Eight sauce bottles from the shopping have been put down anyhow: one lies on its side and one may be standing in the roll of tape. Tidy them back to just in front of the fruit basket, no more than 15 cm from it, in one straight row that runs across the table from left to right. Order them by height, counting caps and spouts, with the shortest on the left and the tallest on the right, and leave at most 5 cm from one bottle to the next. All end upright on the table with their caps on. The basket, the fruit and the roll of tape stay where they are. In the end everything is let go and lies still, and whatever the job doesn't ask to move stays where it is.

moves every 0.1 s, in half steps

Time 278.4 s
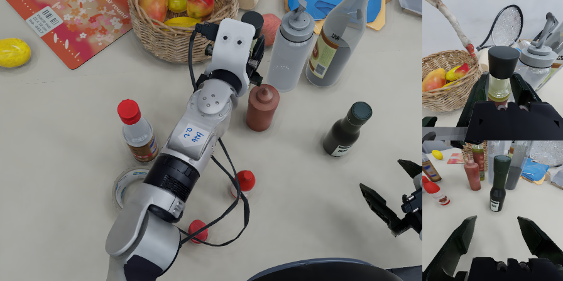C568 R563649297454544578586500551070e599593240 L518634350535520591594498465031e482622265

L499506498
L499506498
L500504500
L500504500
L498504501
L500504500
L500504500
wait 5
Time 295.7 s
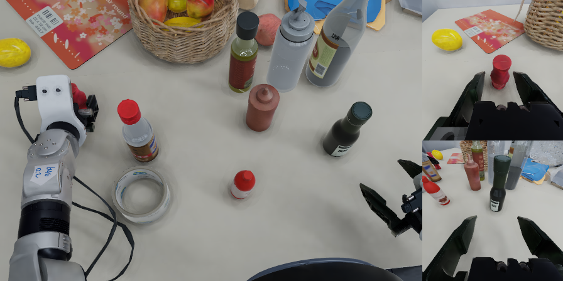C568 R563650297454544578586500551070e599593240 L442660334491552585599501511047e454624251

L515462445503510498500
L534450443506522495500
L541440442512532493500
L547436440515538493500
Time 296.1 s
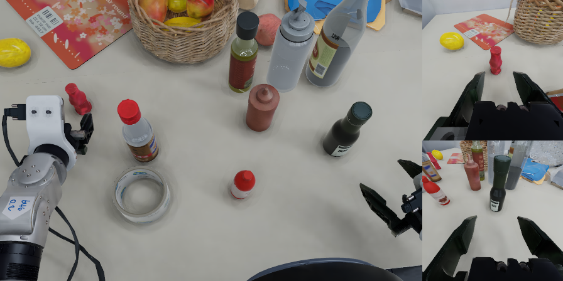C568 R563650297454544578586500551070e599593240 L445654323501551586600500499047e446623237

L552432439517542492500
L553426441519542492500
L556426441519542492500
L557428443519542492500
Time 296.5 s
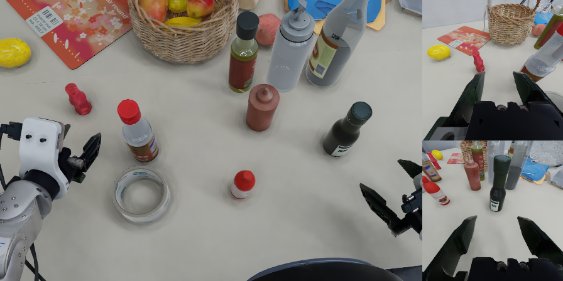C568 R563650297454544578586500551070e599593240 L454645311525544586596497474047e441617226

L550436453518536494500
L541446468515528493500
L530458477512520496500
L521470481510514497500
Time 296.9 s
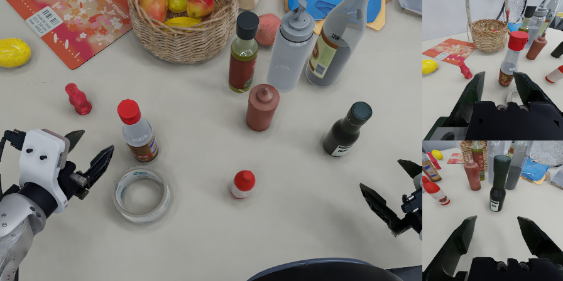C568 R563650297454544578586500551070e599593240 L461638305541537583590497457047e439613221

L513478485508510497500
L509482488506508498500
L504484489504506499500
L504486489
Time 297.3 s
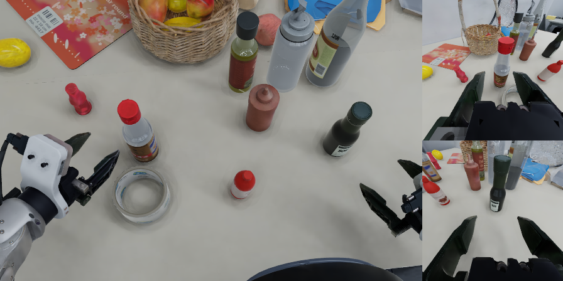C568 R563650297454544578586500551070e599593240 L464635302546534582587497452047e439612219

L505488491504504499500
L505488491504506499500
L501490494
L496496495
